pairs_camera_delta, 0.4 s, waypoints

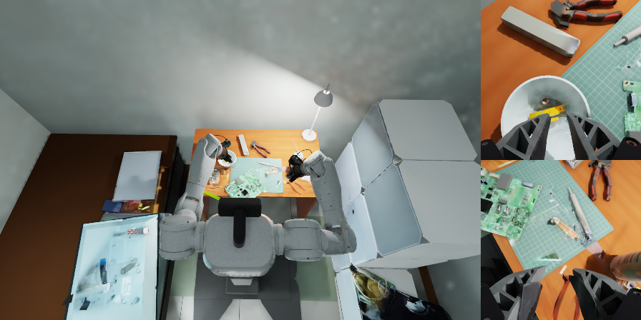R 255 71 1297, -36 19 91, 60 -70 39, 31. L -70 -16 1416, 33 21 92, 68 63 -38, 17. Camera 1301, -2 -50 -87

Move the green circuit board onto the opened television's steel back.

R: position x=+0 y=+0 z=+0 rotation rx=+0.0 ry=+0.0 rz=+0.1 grip=+1 | L: position x=+48 y=+89 z=-54 rotation rx=+4.6 ry=+4.8 rz=-0.1 grip=+20
